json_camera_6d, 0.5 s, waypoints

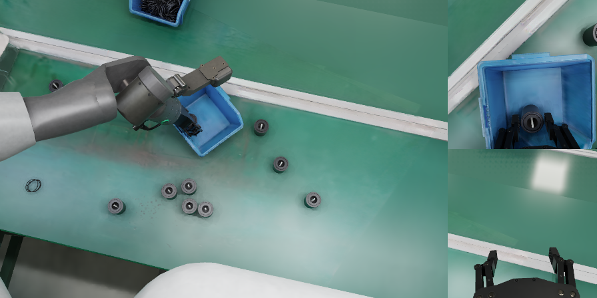R 445 -61 737, -3 -62 79, 100 -6 -1, 72. L -71 -61 910, 22 8 97, 61 77 -20, 37. Camera 903, 0 -25 -97
{"right": {"position": [0.445, -0.061, 0.737], "rotation": [-0.055, -0.784, -0.618, 0.998, -0.059, -0.014], "gripper": 0.072}, "left": {"position": [-0.071, -0.061, 0.910], "rotation": [0.760, -0.638, -0.119, 0.612, 0.766, -0.197], "gripper": 0.037}}

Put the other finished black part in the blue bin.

{"right": {"position": [0.445, -0.061, 0.737], "rotation": [-0.055, -0.784, -0.618, 0.998, -0.059, -0.014], "gripper": 0.072}, "left": {"position": [-0.083, -0.066, 0.862], "rotation": [0.760, -0.639, -0.120, 0.611, 0.766, -0.200], "gripper": 0.036}}
